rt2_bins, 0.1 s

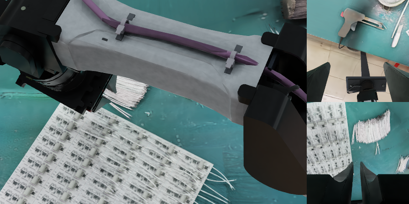R 351 -52 90, 27 -21 -94, 58 -75 33, 11. L 277 353 313, 49 0 -87, -2 -100 -1, 87. Camera 7 34 809, 39 -18 -91, -37 -93 2

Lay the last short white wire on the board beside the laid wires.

1 128 128 128 128 128 128 226 128 128 128 128 128 128 0
